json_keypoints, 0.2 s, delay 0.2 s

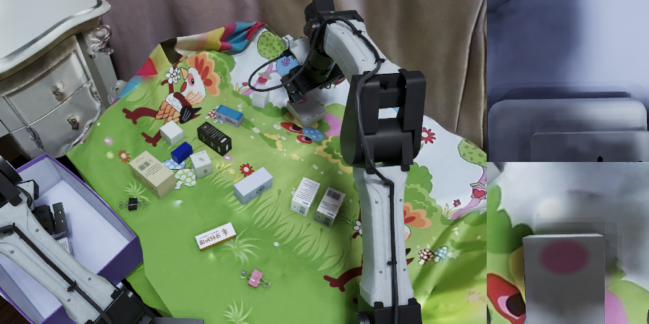R 556 -117 90, 35 5 -94, 51 -85 14, 89. L 250 500 -81, 39 16 -91, 38 -92 0, 98. Camera -118 17 698, 60 2 -80, 4 -100 0
{"right": {"points": [513.8, -123.3, 202.1, 528.3, -71.0, 82.0, 583.4, -163.5, 97.7]}, "left": {"points": [203.1, 480.6, 27.6, 271.9, 445.2, -81.4, 227.1, 554.1, -81.5]}}

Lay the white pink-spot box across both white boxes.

{"right": {"points": [520.9, -126.4, 160.9, 528.4, -75.6, 39.7, 584.0, -167.6, 53.0]}, "left": {"points": [199.4, 474.4, 77.2, 271.7, 443.7, -31.0, 226.7, 552.6, -27.7]}}
